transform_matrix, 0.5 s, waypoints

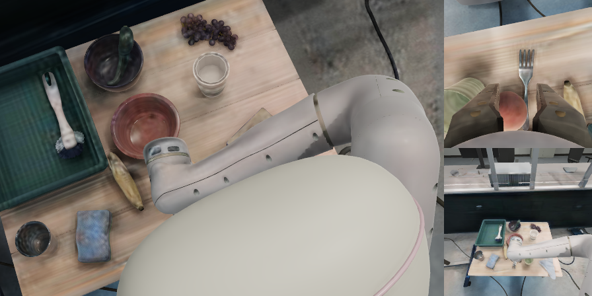R 381 12 88, 2 0 -100, 21 98 0, 49. Camera 122 33 1277, 27 -12 -96, -41 -91 0
matrix: -0.978 0.209 0.018 0.381 0.209 0.978 -0.001 0.012 -0.018 0.002 -1.000 0.088; gripper: 0.049

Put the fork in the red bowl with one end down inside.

matrix: -0.979 0.205 0.016 0.374 0.205 0.979 -0.001 0.029 -0.016 0.002 -1.000 0.057; gripper: 0.048
